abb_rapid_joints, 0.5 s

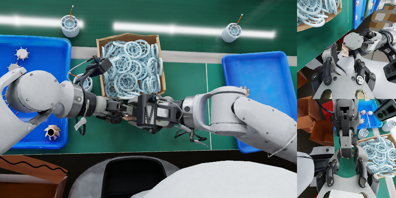R joints -59 -54 26 -116 -53 -18 40, 251 92 171, 7 82 -57, 100 -9 -1, 41. L joints 65 -27 -38 -111 -27 1 -48, 253 101 174, -8 -83 -55, -5 -55 84, 46. Camera 152 181 863, 19 -19 -96, -3 -98 19
T_ROB_R: MoveAbsJ [-59.4,-54.2,26.3,-116.3,-53.5,-18.4,39.9], vmax, fine, tool0;
T_ROB_R: g_MoveTo 40.7;
T_ROB_L: MoveAbsJ [65.0,-27.3,-38.3,-110.8,-26.8,1.2,-48.2], vmax, fine, tool0;
T_ROB_L: g_MoveTo 45.6;

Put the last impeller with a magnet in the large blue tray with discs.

T_ROB_R: MoveAbsJ [-58.7,-55.6,26.1,-116.2,-53.2,-17.8,41.4], vmax, fine, tool0;
T_ROB_R: g_MoveTo 0.0;
T_ROB_L: g_MoveTo 0.5;
